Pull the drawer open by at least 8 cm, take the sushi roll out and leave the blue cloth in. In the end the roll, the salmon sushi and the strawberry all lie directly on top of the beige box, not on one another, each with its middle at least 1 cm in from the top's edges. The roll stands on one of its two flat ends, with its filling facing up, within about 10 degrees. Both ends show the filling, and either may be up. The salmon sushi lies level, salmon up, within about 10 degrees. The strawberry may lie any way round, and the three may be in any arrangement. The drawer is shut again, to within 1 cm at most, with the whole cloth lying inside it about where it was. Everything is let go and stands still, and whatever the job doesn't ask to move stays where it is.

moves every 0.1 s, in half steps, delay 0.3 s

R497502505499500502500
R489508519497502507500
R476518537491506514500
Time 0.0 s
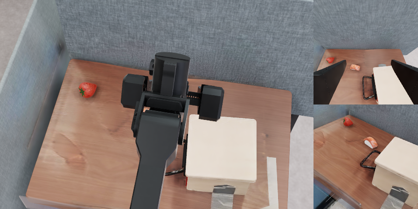C559 R510710388513564575599500483086

R460530557488508521500
R447542570485512524500
R434556580482514525500
R421570580477518525500
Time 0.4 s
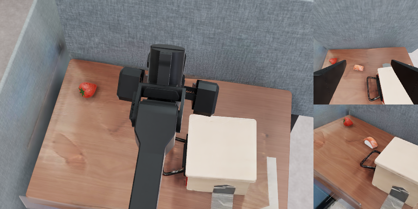C559 R507713393510568572598506480086

R407580580476518524500
R396592573475520519500
R392600562477522516500
R390602550479522512500
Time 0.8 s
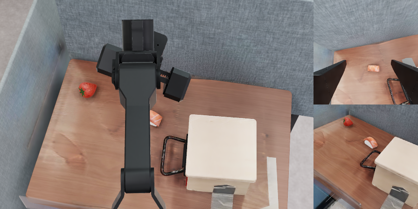C559 R492725409505579561593518468086

R395600537481520509500
R405596524484518506500
R419582513488516503500
R439560507492512503500
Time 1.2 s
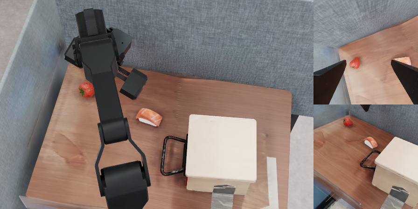C559 R470746420505589546585521452086

R465534504495508502500
R488512503
hold
hold
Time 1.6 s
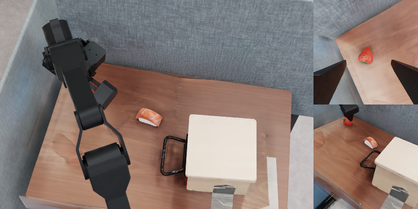C559 R455761422507592538579518442086

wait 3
R500510504501498498495
R498522508501498498495
R499530511500500500490
R500530509500500500490
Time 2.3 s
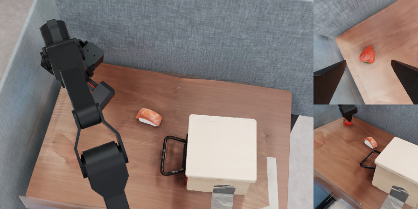C559 R455762422507593537579518441085

R500528509500500500490
R500530509
R500528509500500500495
R500524509
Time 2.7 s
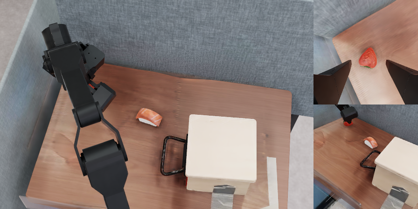C559 R455767424508592538579517441068

R500514504499500502495
R499504502500500500490
R500500500500500500490
R500500500500500500490
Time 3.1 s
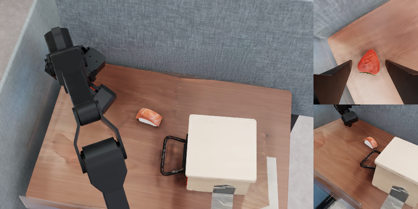C559 R455772426508592538579517441063

R500500500500500500490
R500500500500500500490
R500500500500500500490
R500500500500500500490
